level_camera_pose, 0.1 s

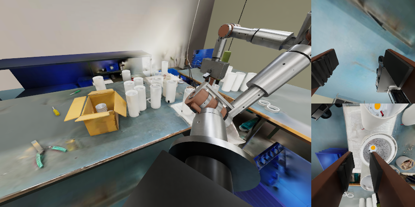R 336 286 627, 0 100 -1, -42 0 91, 24. L -675 561 -150, -2 100 0, 58 1 81, 72. Base. Head -54 34. Camera 514, 0 57 82, 100 0 0
R584571407500600499458500591024 L331640212498600500558501581072 B500500500 E500500

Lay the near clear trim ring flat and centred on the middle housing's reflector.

R584566407500600499458500591024 E501500
